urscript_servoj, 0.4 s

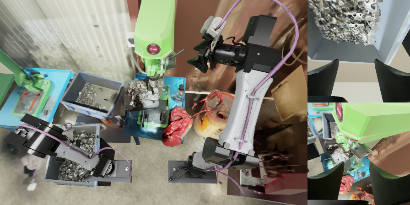R joints -16 87 117 -74 -65 -60, 330 -147 422, 54 79 -30, 84 -46 30, 52. L joints 70 111 43 -23 0 65, 54 438 -82, -1 -2 -100, 8 -100 2, 76. Camera -82 -18 831, 48 1 -88, 2 -100 0
servoj([-0.2736, 1.5264, 2.0354, -1.2868, -1.1390, -1.0414]) # right
rq_move(103) # right
servoj([1.2165, 1.9369, 0.7501, -0.4087, -0.0011, 1.1352]) # left
rq_move(33) # left

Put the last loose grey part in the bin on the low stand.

servoj([1.2119, 1.9230, 0.7548, -0.4123, -0.0015, 1.1234]) # left
rq_move(32) # left
